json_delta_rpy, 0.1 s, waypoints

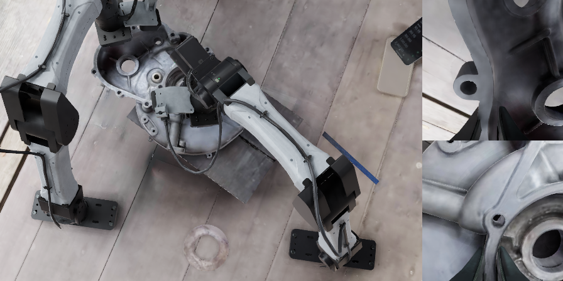R 254 61 149, -8 31 -95, 95 30 2, 12. L 400 248 143, -2 -1 -100, -92 -38 2, 14. Camera 57 -12 1066, 15 2 -99, 15 -99 0

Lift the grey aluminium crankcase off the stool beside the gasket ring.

{"right": {"position": {"x": -38.4, "y": -13.6, "z": 56.8}, "rotation": {"roll": 4.8, "pitch": -1.9, "yaw": -1.7}, "grip": 0.00}, "left": {"position": {"x": -45.7, "y": -12.0, "z": 30.9}, "rotation": {"roll": 0.8, "pitch": -1.2, "yaw": 1.1}, "grip": 0.00}}
